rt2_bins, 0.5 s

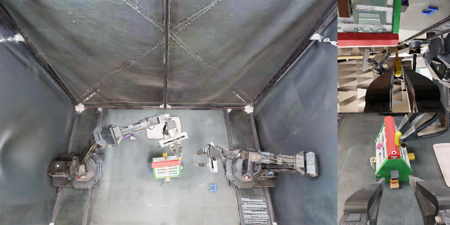R 26 -160 194, -3 88 -48, 100 3 -2, 37. L 39 -73 212, -78 -32 -54, 37 -93 2, 11. Camera -208 8 1243, 44 -2 -90, 0 -100 3

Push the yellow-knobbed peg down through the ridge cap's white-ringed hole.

0 128 128 128 128 128 128 100 128 128 127 129 128 128 255
